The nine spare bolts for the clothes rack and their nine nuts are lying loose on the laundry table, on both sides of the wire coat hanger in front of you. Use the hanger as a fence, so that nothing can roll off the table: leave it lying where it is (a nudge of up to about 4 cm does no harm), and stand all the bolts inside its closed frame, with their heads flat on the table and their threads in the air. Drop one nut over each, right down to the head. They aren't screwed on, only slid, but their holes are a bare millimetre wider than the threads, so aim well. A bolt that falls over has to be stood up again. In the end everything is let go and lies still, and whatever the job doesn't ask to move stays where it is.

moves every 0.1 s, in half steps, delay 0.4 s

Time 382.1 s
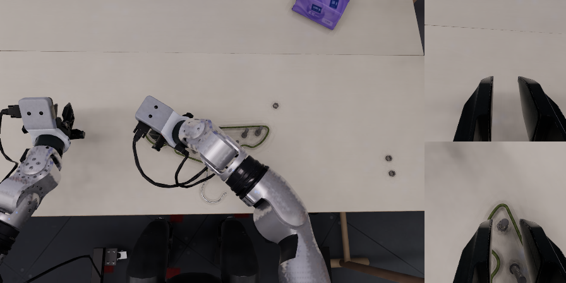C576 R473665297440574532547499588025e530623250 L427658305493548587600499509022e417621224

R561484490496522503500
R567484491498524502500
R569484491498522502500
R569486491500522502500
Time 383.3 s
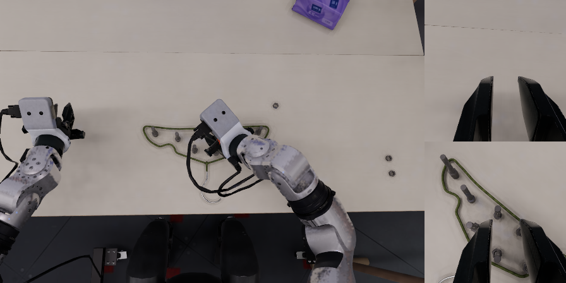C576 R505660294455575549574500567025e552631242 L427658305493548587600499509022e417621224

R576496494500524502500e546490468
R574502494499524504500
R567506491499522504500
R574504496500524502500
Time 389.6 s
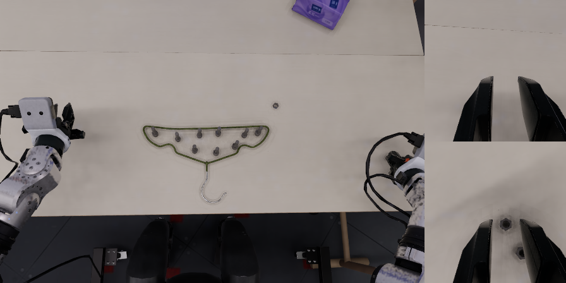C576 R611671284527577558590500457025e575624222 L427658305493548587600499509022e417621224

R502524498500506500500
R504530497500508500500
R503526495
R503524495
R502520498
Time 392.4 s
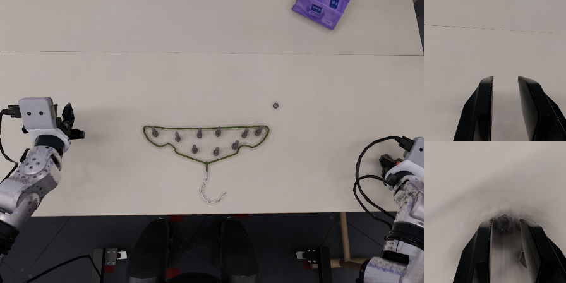C576 R612679284530576557589500454025e572627224 L427658305493548587600499509022e417621224

R498504498
R498504498
R498504498
R498504498
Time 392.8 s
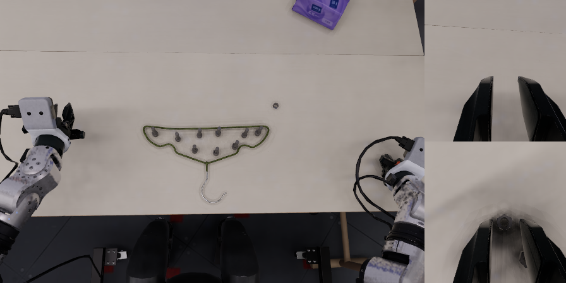C576 R612679284530576557588500453025e572627224 L427658305493548587600499509022e417621224

R498504498
R498504498
R498504498498500502476
R498504498498500502476
R498504498498500500488
R496504499498498500489
R496504499498498500489
R498484498
R500464498
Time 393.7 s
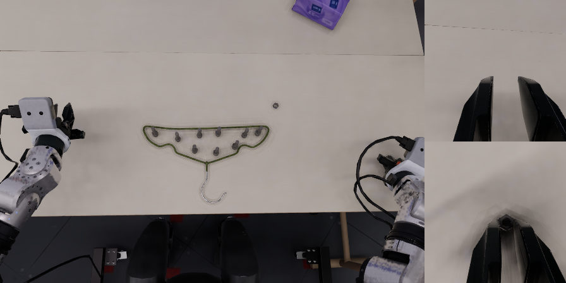C576 R612679284530577557588500453012e572627224 L427658305493548587600499509022e417621224

R490464500500498502490
R478478502503494504490
R462486502505488503490
R454484505507484503490
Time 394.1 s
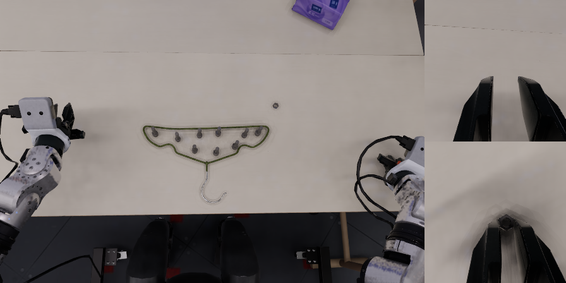C576 R612677284530577556589499454012e573626224 L427658305493548587600499509022e417621224

R436480508509480503490
R427478512509476505490
R421478511509474505490
R423478510511474504490
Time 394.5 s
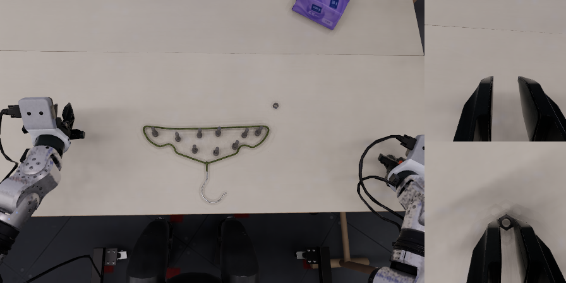C576 R609674283527577558591499458012e575626219 L427658305493548587600499509022e417621224

R422480508511474504490
R422478508511472504490
R424478508509472503490
R424480506509474503490
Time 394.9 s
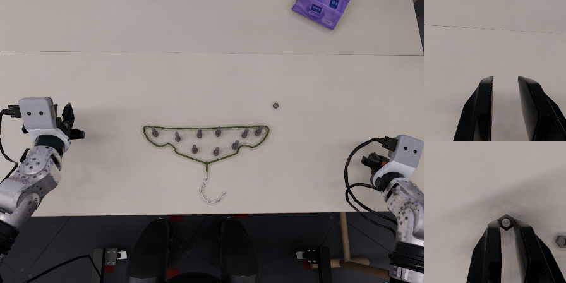C576 R597672284518575564596502471012e576628214 L427658305493548587600499509022e417621224

R424484504509474505490
R423486502507474505490
R421486503507474505490
R419488503507474505490
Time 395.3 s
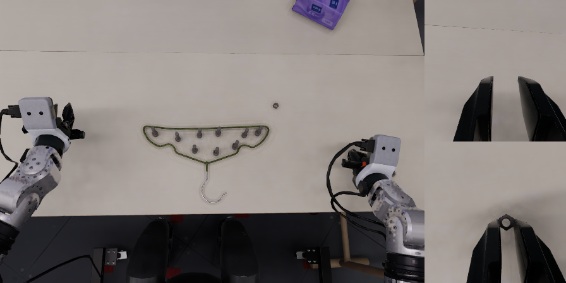C576 R583669286506572569599504488012e576629210 L427658305493548587600499509022e417621224

R419490501507474505490
R419490499507472505490
R421488501507472505490
R421488503507472505490
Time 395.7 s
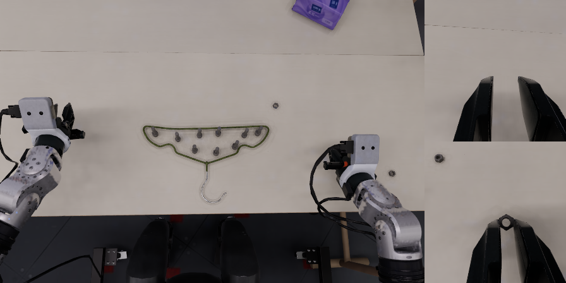C576 R571666287494569572600505504012e576629210 L427658305493548587600499509022e417621224

R422486505509474503490
R421486503509474503490
R421486503509474503490
R423488502507474503490
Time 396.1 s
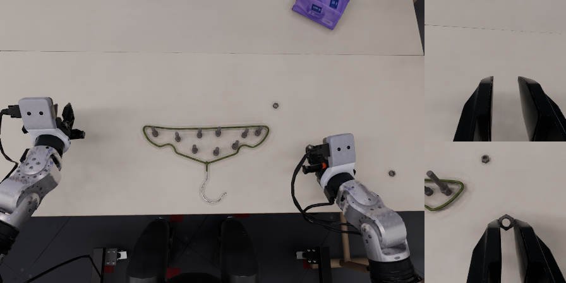C576 R557664287480566572598506520012e575631210 L427658305493548587600499509022e417621224

R421490501507472503490
R423490500507472503490
R423490500507472503490
R423488500507474503490
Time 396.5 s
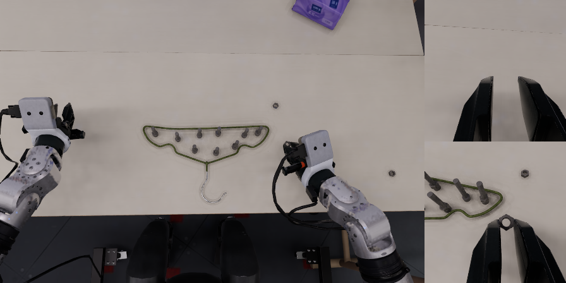C576 R544662288468562572593506536012e573632213 L427658305493548587600499509022e417621224

R423488500507474503490
R423488500505472503490
R423494498505472503490
R425500500505474503490
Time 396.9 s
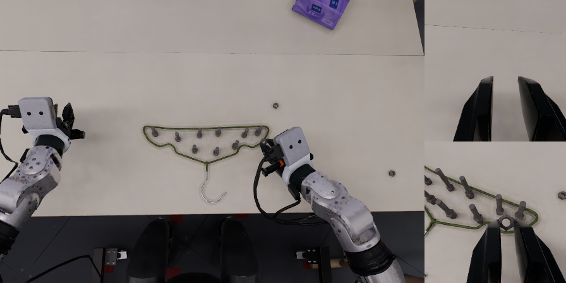C576 R531660288456559568586505551012e571633218 L427658305493548587600499509022e417621224

R425506500507474503490
R423506502507474503490
R425508502507474503490
R431508501507476503490
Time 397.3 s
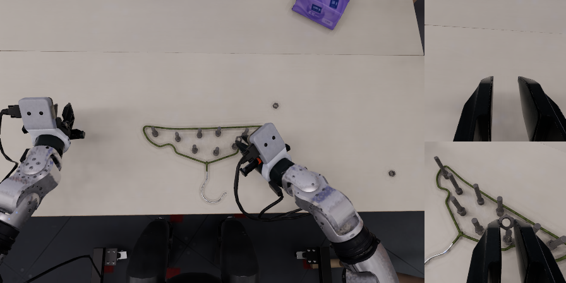C576 R517658289444556562576504565012e568634224 L427658305493548587600499509022e417621224

R450506502504482501490
R458504501504486501490
R462502502505488503490
R464500502505488503490
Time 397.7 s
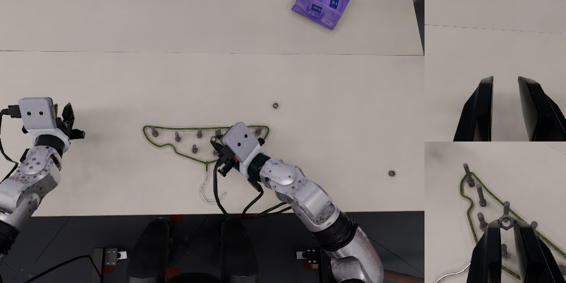C576 R504659289435553554565503576012e563635229 L427658305493548587600499509022e417621224

R470504503503490504490
R476506500503492504490
R480506499503494504490
R482502503
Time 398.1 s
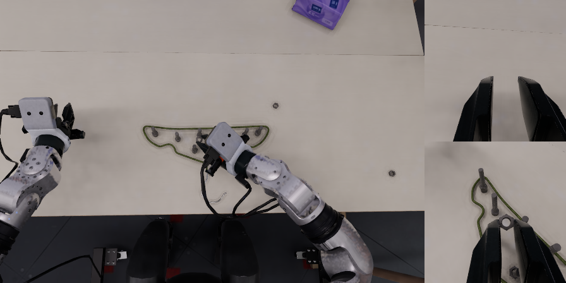C576 R497660289430552549558501581012e559636232 L427658305493548587600499509022e417621224

R481504505
R481504507
R483500507
R488498504
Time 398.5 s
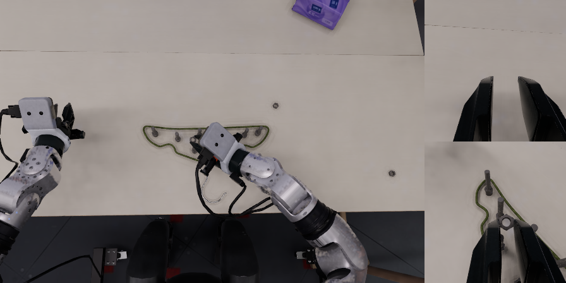C576 R494662289428551547555500584012e557636233 L427658305493548587600499509022e417621224

R490494502
R490492502
R490492500
R490492500
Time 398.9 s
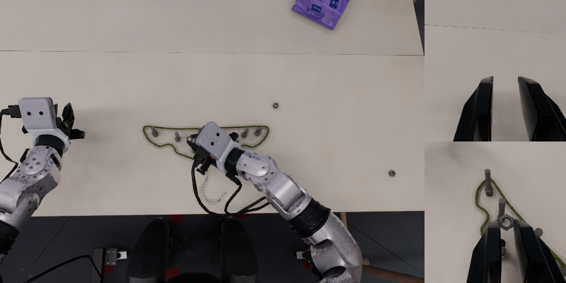C576 R493664290428551547555500584012e556637234 L427658305493548587600499509022e417621224

R490492500
R490492500
R490492500
R490492500
R490492500
R494492501
R496494501
R498494502
R498496502
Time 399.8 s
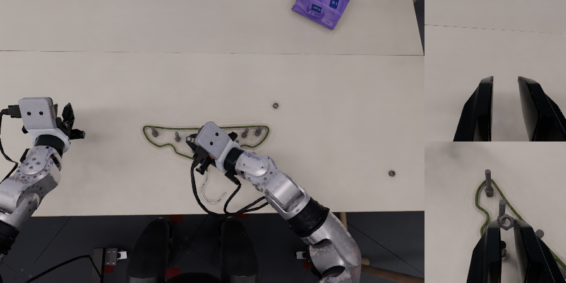C576 R492664290428551547554501584012e555637234 L427658305493548587600499509022e417621224

R498496502
R500496502
hold
hold
R500496502
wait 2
R491500506
R484504511
R482508513
R485510510
R489512506
R489512506
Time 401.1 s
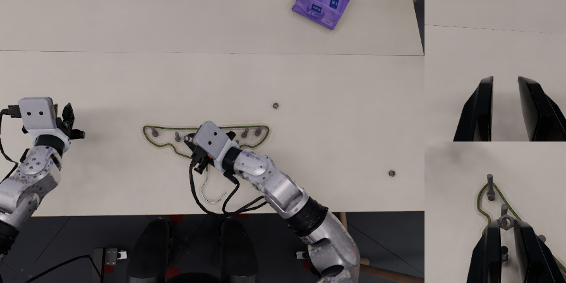C576 R491663291427550546554501584012e555637235 L427658305493548587600499509022e417621224

R491510506
R491510506
R492510503
R494508501
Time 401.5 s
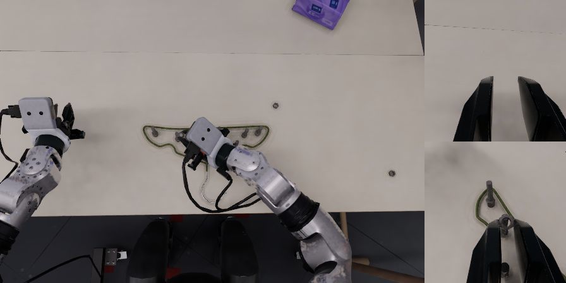C576 R488664293427550547554501584012e552638236 L427658305493548587600499509022e417621224

R496504501
hold
hold
hold
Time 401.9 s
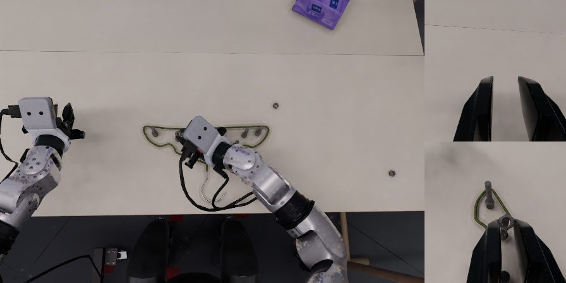C576 R487666294427550547555501584012e550638237 L427658305493548587600499509022e417621224

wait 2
R496504501
R492508503
R495508505
R495508505
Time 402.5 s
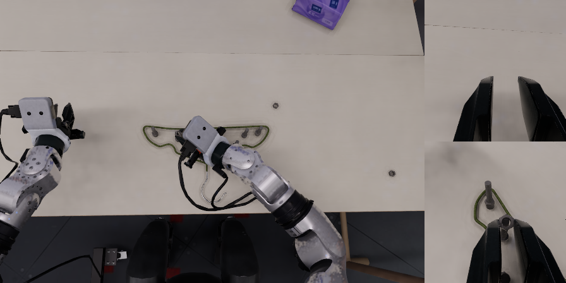C576 R486666294427550547554501584012e550638237 L427658305493548587600499509022e417621224

R498506502497500494490
R500506502494500491490
R502508498490500485490
R503510495487502482490
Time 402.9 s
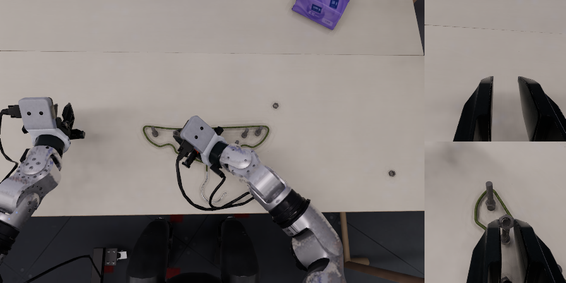C576 R485667294427550547554501584012e548638238 L427658305493548587600499509022e417621224

R505510495482502479490
R505510493482502477490
R505512493479502473490
R505514493477502471490
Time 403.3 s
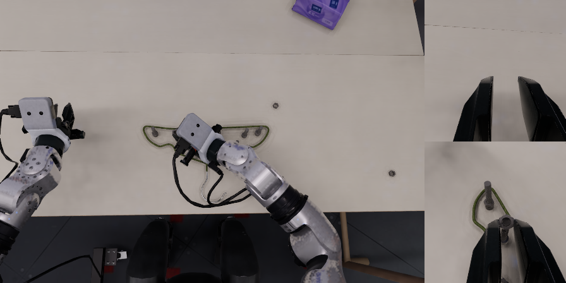C576 R485667295430555545554499584012e547636240 L427658305493548587600499509022e417621224

R508514497483502481490
R507514495489502492490
R507510495495502497490
R503504495
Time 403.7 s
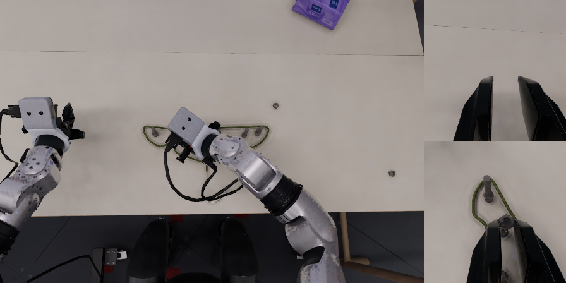C576 R485667295439568540554498584012e544632244 L427658305493548587600499509022e417621224

R501504496
R501504496
R502504498
R502504498
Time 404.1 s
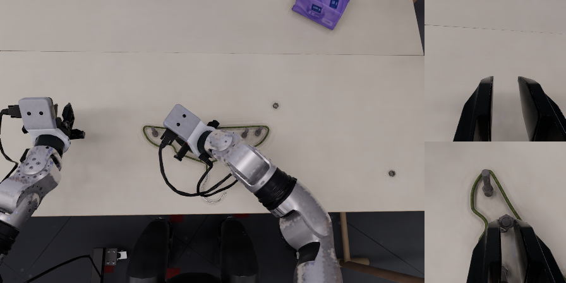C576 R485668295443574537554499584012e541630246 L427658305493548587600499509022e417621224

R502504498
hold
hold
R500502498498500500514
R500502498498500500514
R500500498498500500511
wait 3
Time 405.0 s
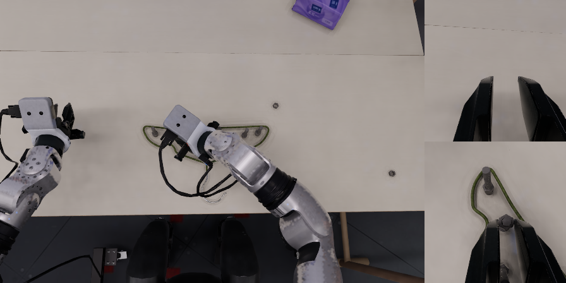C576 R485669294444574537554499584019e541630246 L427658305493548587600499509022e417621224

hold
R500476500
R500450500
R508450501500504502500
R518464499500508502500
R534474497500514500500
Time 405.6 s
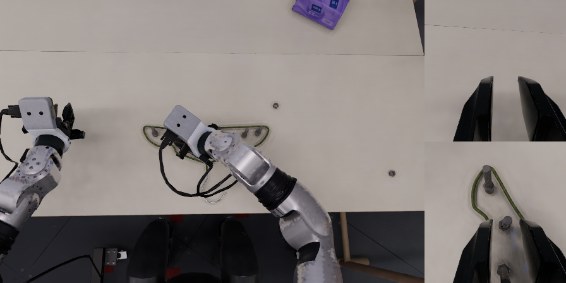C576 R485669294444574536554500584024e541629246 L427658305493548587600499509022e417621224

R543476493498518500500
R559480490498524500500
R569484491498528500500
R575490490498530500500
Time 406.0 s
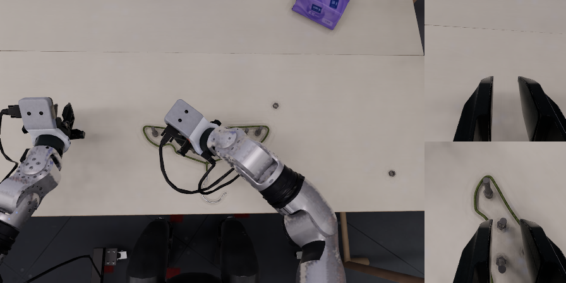C576 R487661294444574538556500583024e543627247 L427658305493548587600499509022e417621224

R575494490498532500500
R577498490498532500500
R578496492500532500500e538514470
R580498491500532500500e542508469
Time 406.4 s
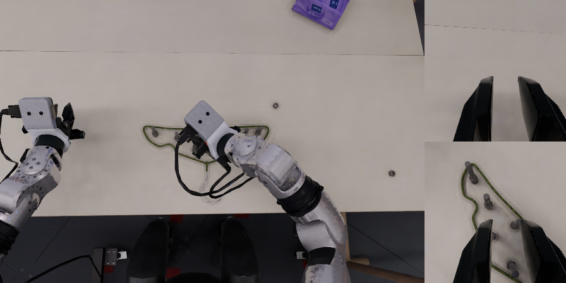C576 R497659292451575544568501574024e548630244 L427658305493548587600499509022e417621224

R575500488498530502500
R567502487499528504500
R575502490498530500500
R575504488498530500500
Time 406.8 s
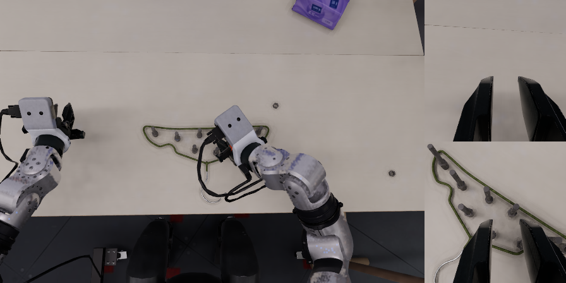C576 R512659291461576553581500559024e553635238 L427658305493548587600499509022e417621224

R577506488498530500500e547492462
R579508487498532500500e554484457
R575510488498532500500
R561512486497530505500
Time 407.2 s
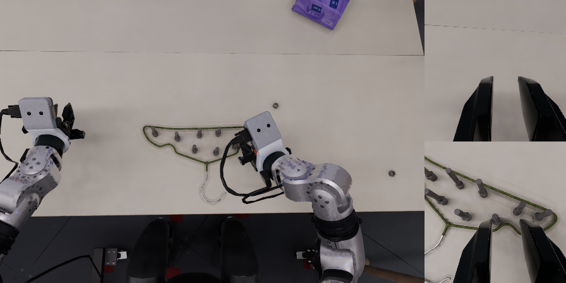C576 R524660289470576558590502543024e559636232 L427658305493548587600499509022e417621224

R573510488498532502500
R577506490498532500500e528490463
R581508489498532500500e528488463
R579508489498532500500
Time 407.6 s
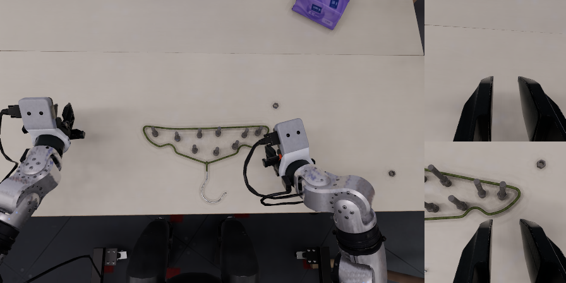C576 R538661287482577561597502526024e566635226 L427658305493548587600499509022e417621224

R579512487498534502500
R581510489498534500500
R585510488498534500500
R587510488498534498500
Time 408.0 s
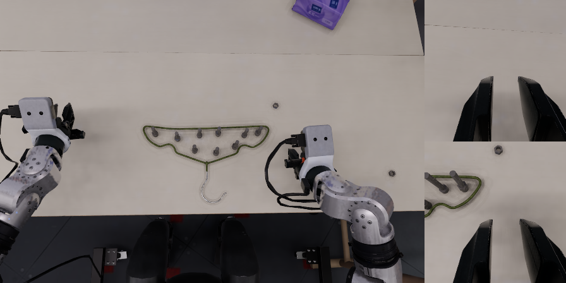C576 R551662285494578563600502508024e570634220 L427658305493548587600499509022e417621224

R589510488498536498500
R589510488497536496500
R591510485497536496500
R592510483497534496500
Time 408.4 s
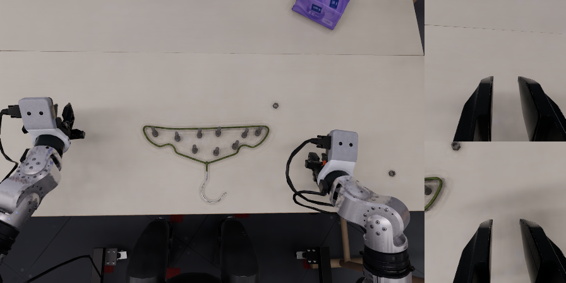C576 R563664283504579562599503489024e572634215 L427658305493548587600499509022e417621224

R592510481497534496500
R592510481495536497500
R592512481495536497500
R592512481495536497500
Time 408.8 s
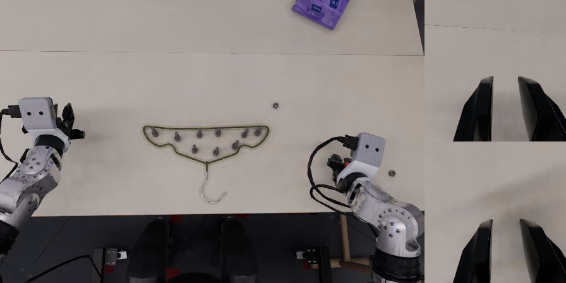C576 R577666281515579559596503471024e573633213 L427658305493548587600499509022e417621224

R592508481497534496500
R565504486497524496500
R560504484497522494500
R557504487497520494500
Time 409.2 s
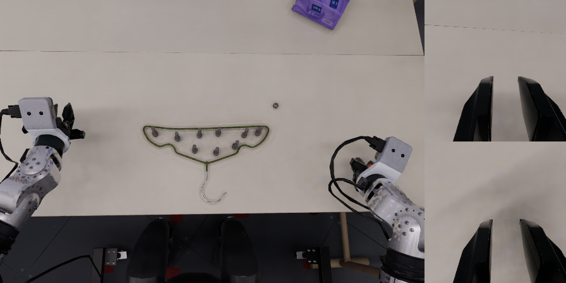C576 R590668279526581553588503453024e574632213 L427658305493548587600499509022e417621224

R558504485497522496500
R546502486497516494500
R538504486497512494500
R537502488497510494500
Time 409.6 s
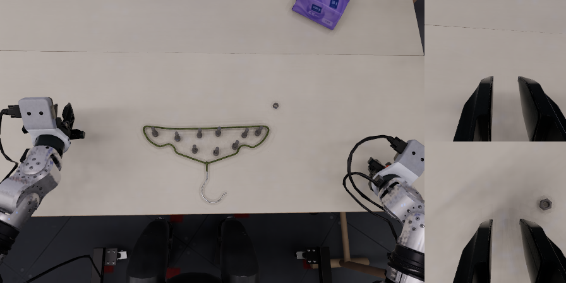C576 R600669277533581548581502441024e574630214 L427658305493548587600499509022e417621224

R536502486497512494500
R534502486495510495500
R530502487497510494500
R528504487497508496500
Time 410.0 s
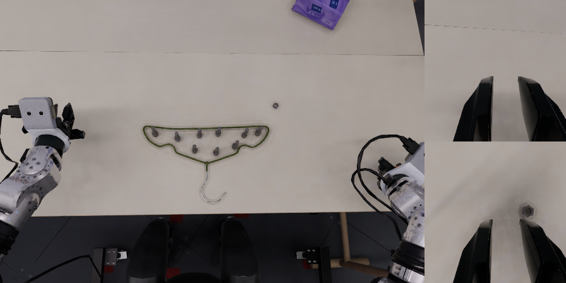C576 R605670276537581545576502435024e574629215 L427658305493548587600499509022e417621224

R530504487497508496500
R526504488495506497500
R522502488495506495500
R516500489497504494500
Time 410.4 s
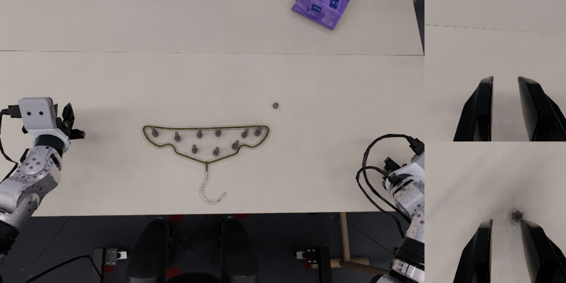C576 R609671276539581543572502431024e574628217 L427658305493548587600499509022e417621224

R515498492497502494500
R513498492497502494500
R513500490497502494500
R511498490
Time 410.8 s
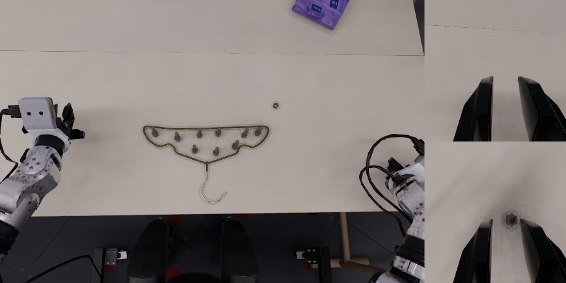C576 R611672275540582542570502429024e574628218 L427658305493548587600499509022e417621224

R511498492
R511498490
R511500490
R511500490
R511500490
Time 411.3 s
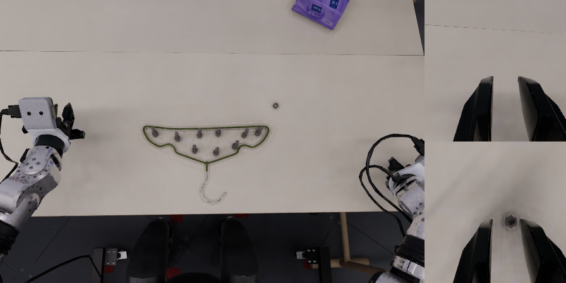C576 R611672276540581542570502429024e574628218 L427658305493548587600499509022e417621224

R511500490
R511500490
R511500490
R511500490
R511500490
R509498492
R507498495
R506498497
R504498497
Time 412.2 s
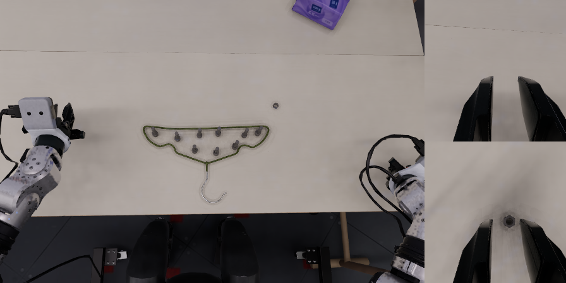C576 R611672275541581541570501429024e574628217 L427658305493548587600499509022e417621224

R504498497
R504498497
R504500497
R504500497
R504498497
R504512497498502498500
R504522497498504498500
R504528497498506498500
R500524500
R502520500
R502518500
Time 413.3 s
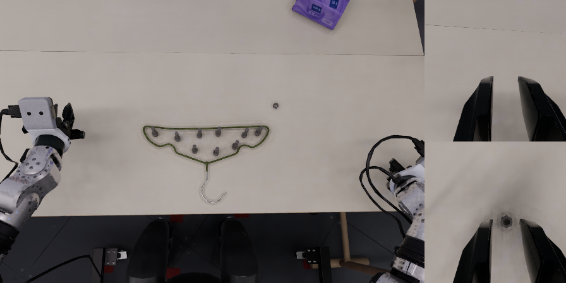C576 R612673275542581541569500428024e574628217 L427658305493548587600499509022e417621224

R502514500
R500514500
R500516500
R500514502
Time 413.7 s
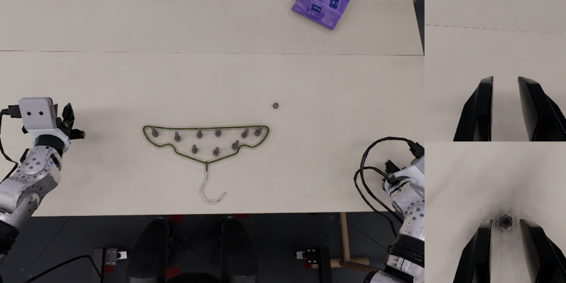C576 R612676274543581539568500426024e573630218 L427658305493548587600499509022e417621224

R502508500
hold
hold
hold
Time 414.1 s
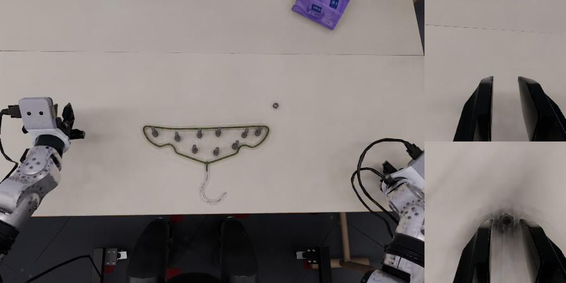C576 R612679274543581539568500426024e573630218 L427658305493548587600499509022e417621224

hold
hold
R498504498
hold
hold
